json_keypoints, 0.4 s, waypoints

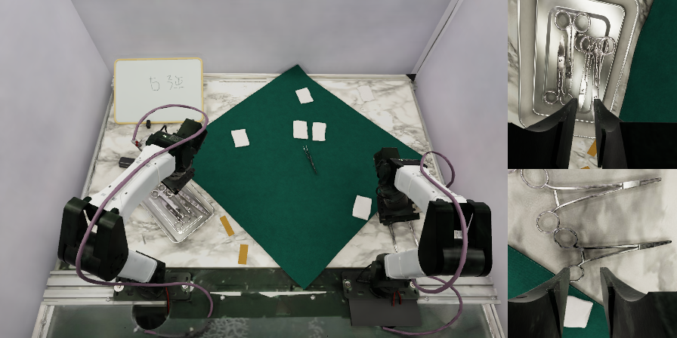R 190 -359 29, -8 -47 -88, -99 11 3, 35. L 252 250 110, 27 38 -89, 80 -60 -1, 22. Camera -172 45 946, 49 -1 -87, -1 -100 1
{"right": {"points": [199.9, -302.9, 135.1, 217.3, -361.9, 28.4, 162.2, -355.5, 30.4]}, "left": {"points": [220.2, 204.7, 215.9, 269.3, 237.5, 109.3, 235.7, 262.7, 109.9]}}

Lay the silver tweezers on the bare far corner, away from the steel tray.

{"right": {"points": [218.4, -272.9, 187.7, 255.7, -315.9, 78.7, 202.5, -327.3, 78.5]}, "left": {"points": [219.8, 204.7, 215.8, 269.1, 237.7, 109.5, 236.1, 262.4, 109.8]}}
